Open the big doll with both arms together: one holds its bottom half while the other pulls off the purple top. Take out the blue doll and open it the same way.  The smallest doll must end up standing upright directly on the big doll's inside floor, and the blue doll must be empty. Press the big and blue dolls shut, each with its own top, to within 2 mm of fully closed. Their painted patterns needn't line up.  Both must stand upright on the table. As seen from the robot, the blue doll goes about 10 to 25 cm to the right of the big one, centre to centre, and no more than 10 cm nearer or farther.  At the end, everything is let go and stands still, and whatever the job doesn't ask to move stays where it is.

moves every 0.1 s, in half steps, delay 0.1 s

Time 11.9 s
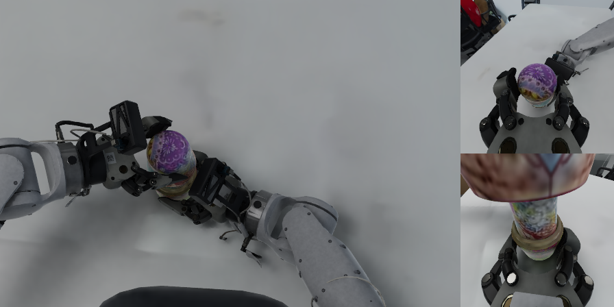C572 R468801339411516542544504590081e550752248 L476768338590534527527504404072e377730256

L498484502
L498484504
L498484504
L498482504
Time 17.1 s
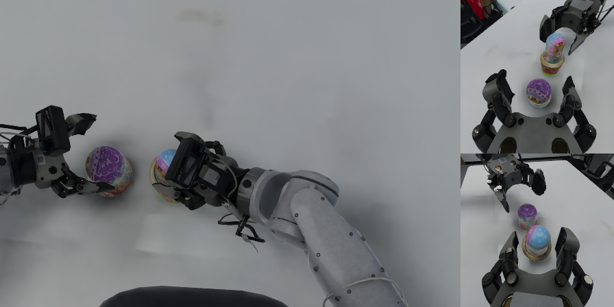C572 R467782339415535541541493591079e560752245 L447783343590534527527504404102e372720260

L498488500
L500488498e492482504
L500492498e494482506
hold
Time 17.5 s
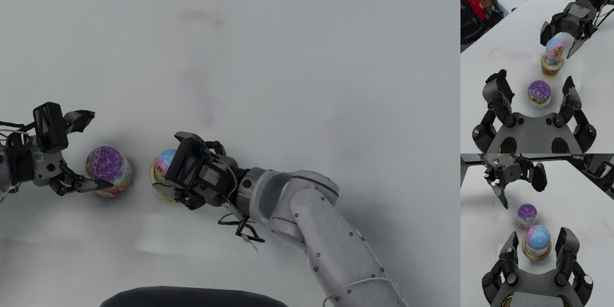C572 R467782339415535541541493591079e560752245 L447780343590534527527504404102e371718260

hold
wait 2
R496500502
R492500504
R492500504500500500460
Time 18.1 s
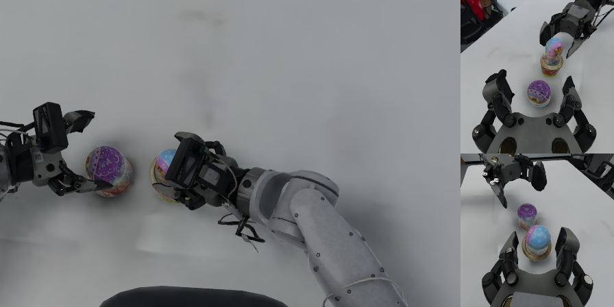C572 R467782339416535541541493591079e560752245 L447780343590534526527504404102e371717261

R494498502500498502460
R496498500500498502464
R496498500500500500480
R496498500500500500480
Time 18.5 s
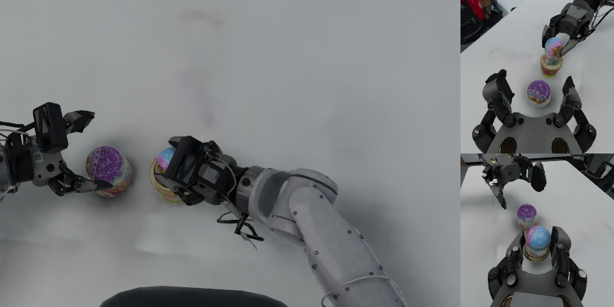C572 R467782339415535541541493591051e560752245 L447780343590534526527504404102e371717261

R496498500500500500480
R498480500
R498460500
R500434502 L504500498
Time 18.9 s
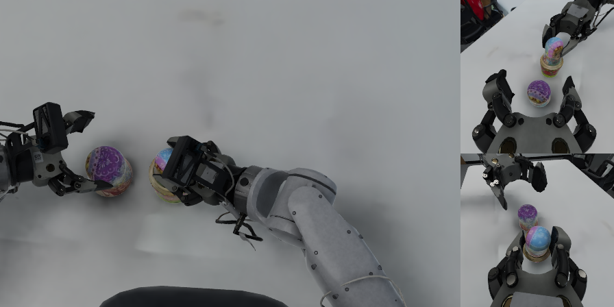C572 R466780339415535540540494591051e560752246 L447780343590534526527504404102e371717261

R502424504 L506500498
R504428504 L508500496
R522450495 L531502482498496498500e494492498
R539470488 L554502469496494494500e491496491
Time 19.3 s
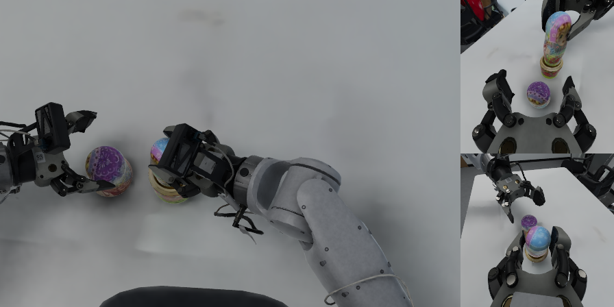C572 R467768339415535540540493591051e561751246 L449780342590533528528505404102e371717261

R539486488 L552504463496498494500
R547496479 L552502465496498494486
R560498470 L556502464496496496486
R572504467 L568500460496496494491
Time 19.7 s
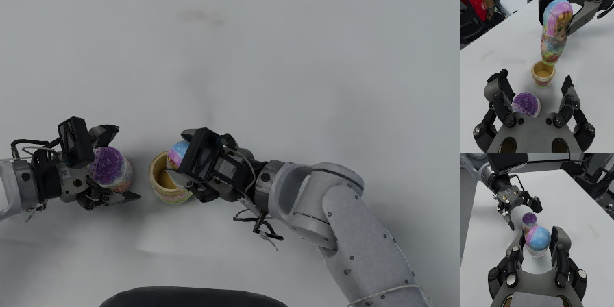C572 R475764335415534540540493591051e568751242 L459780337590531531532501405094e370717259

R549504479 L544500471498496494500
R549510479 L546500471498498494500
R556510472 L554502469498496494500
R570518470 L569500458496496492500
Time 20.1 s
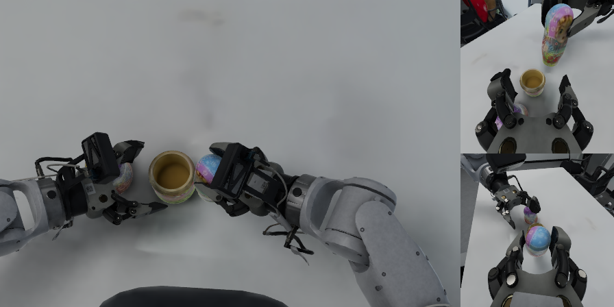C572 R485765330415534540540493591051e576751235 L469780331590528534535499406089e370719257

R549514477 L548502467496498496500
R543530481 L544502471496498496500
R543544479 L546504473498496494500e513528487
R553560477 L560504462496496492500e517536487
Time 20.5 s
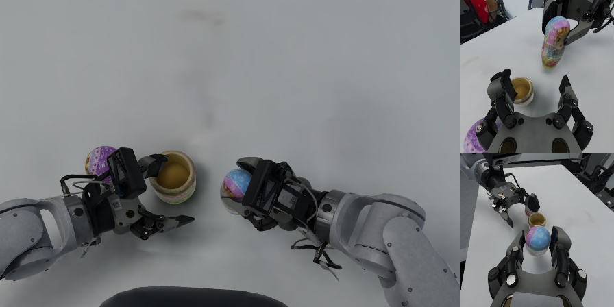C572 R495769326415534540540493591051e582749229 L479780326590526536538497408089e372723257

R537544482 L542504473498496496500
R523536491e520488493 L542516473498498496500
R514534495e516488501 L546534473498496496500
R516540495 L556544464496498494500
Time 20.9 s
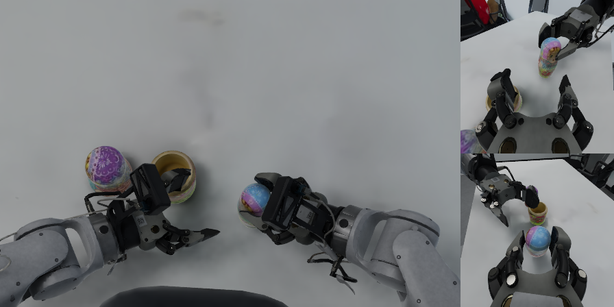C572 R501778323415534540541493591051e585748225 L488782321589523539541494409089e375728255

R512528497 L540534473496498494500
R506514498 L523536485
R502506498 L511542491
Re512488507 L509542491
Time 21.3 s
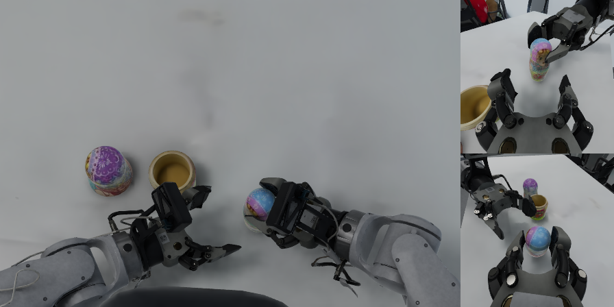C572 R502782322415534541541493591051e587747225 L495789317589521540542491410089e381734255

Re515486509 L510534493
L508526494
L506522494e513516489
L506518494e511514489
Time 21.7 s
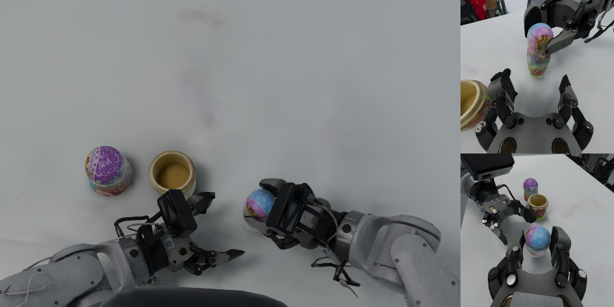C572 R502782322415535541541493591051e588746226 L496795316589521540542491410089e384737254

L504514498
L504514498
L502514498
Re510488507 L502516496
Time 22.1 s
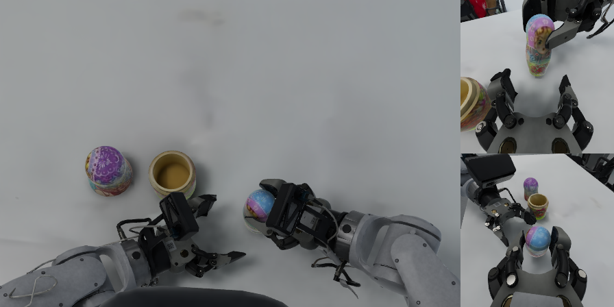C572 R502782322415535540541493591051e588746226 L497798316589521540542491410089e386739253

Re511488509 L502512496
L504506496
L502502496
L502502496
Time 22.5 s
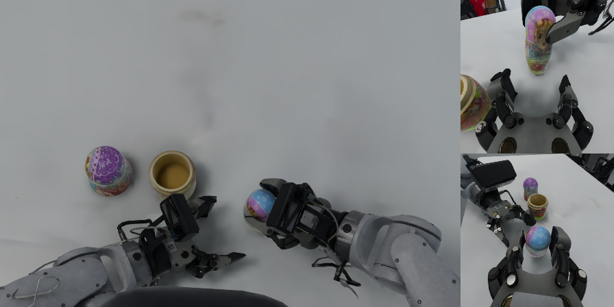C572 R503782322415535541541493591051e589744227 L497799316589521540543491410089e387740253

L502502496
L502502496
hold
hold
hold
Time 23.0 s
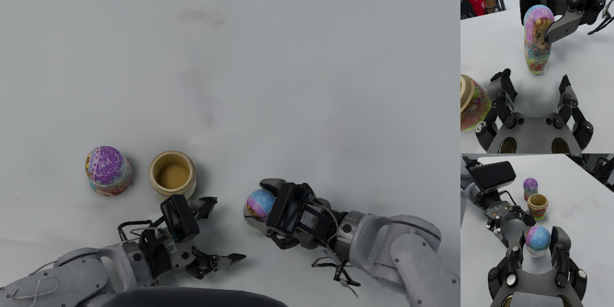C572 R502782322415535541541493591051e590744227 L497799316589521540542491410089e387740254

hold
L523500511
L543502521
L562498530
L560498532
L540496524
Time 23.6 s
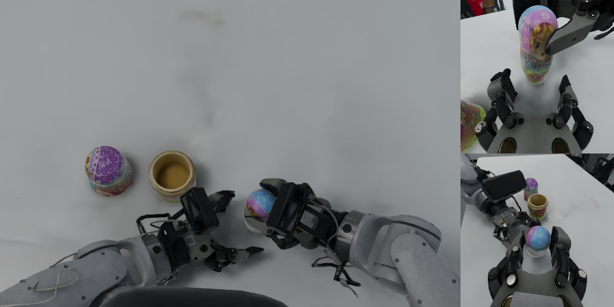C572 R502782322415535541541493591051e590744227 L506800319589521539542491410089e393742256

L519498515
L511500511
L508498507500498498460
Re506494506 L502498506500498498460
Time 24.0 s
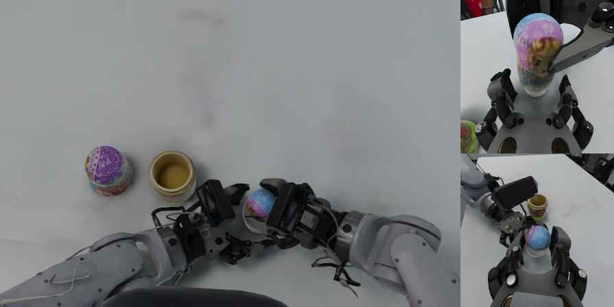C572 R502782322415535541541493591051e590744227 L510800321589521539542491410083e398743258

Re506494506 L498500504500498500463
L500498502500500500482
L500498500500500500483
L500498500500500500483
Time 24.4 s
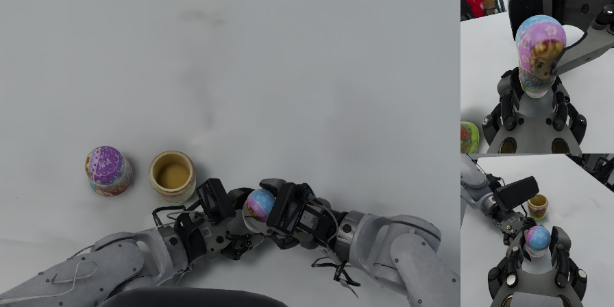C572 R502782322415535540541493591051e590743227 L510800322589521540543491410058e399744258

L500498500500500500483
R502496500 L500502500
R504492498 L500504500
R504478498 L500510502
R502470500 L498516502
R498464500 L492522502
